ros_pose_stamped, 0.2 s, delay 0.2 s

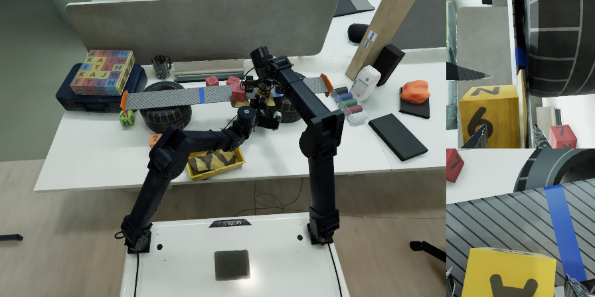R 509 -165 184, 56 -11 -82, -16 -99 2, 76. L 459 -154 158, 84 -52 -13, -11 7 -99, 33. Camera -197 9 858, 55 0 -84, -4 -100 -3
right_pose: {position: {x: 0.5095, y: -0.1654, z: 0.1838}, orientation: {x: 0.952, y: -0.072, z: 0.295, w: 0.034}}
right_gripper: {position: 0.0761}
left_pose: {position: {x: 0.4594, y: -0.1538, z: 0.1582}, orientation: {x: -0.368, y: 0.657, z: -0.574, w: 0.322}}
left_gripper: {position: 0.0332}

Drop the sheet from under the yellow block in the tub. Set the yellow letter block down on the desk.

right_pose: {position: {x: 0.5100, y: -0.1646, z: 0.1844}, orientation: {x: 0.952, y: -0.068, z: 0.298, w: 0.029}}
left_pose: {position: {x: 0.4616, y: -0.1546, z: 0.1571}, orientation: {x: -0.368, y: 0.658, z: -0.573, w: 0.321}}
left_gripper: {position: 0.0323}
